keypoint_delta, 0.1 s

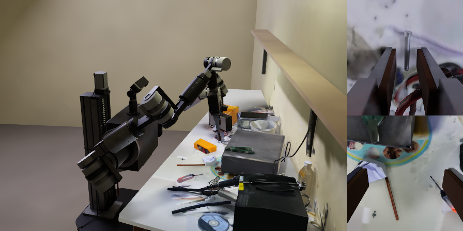R 209 617 1567, 17 98 -4, -20 0 -98, 56. L 272 849 1915, 8 100 6, -61 0 79, 15. Base. Head 1 43. Camera 866, 0 34 94, 100 0 0

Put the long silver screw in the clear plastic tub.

R500500500501500504499500496 L500500499497500503502500496 B500500500 E500500
